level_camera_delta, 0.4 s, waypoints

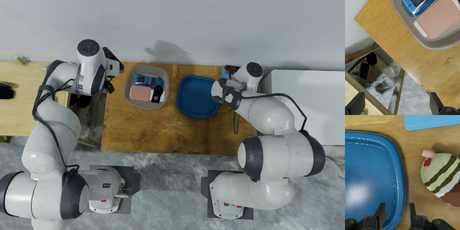R 265 1271 374, -14 99 0, 99 14 -7, 36. L -313 1111 380, -12 99 -2, 69 7 -72, 88. Camera 1358, 0 98 21, 100 0 0

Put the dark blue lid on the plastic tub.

R501499498500500500499 L503492501500496496500
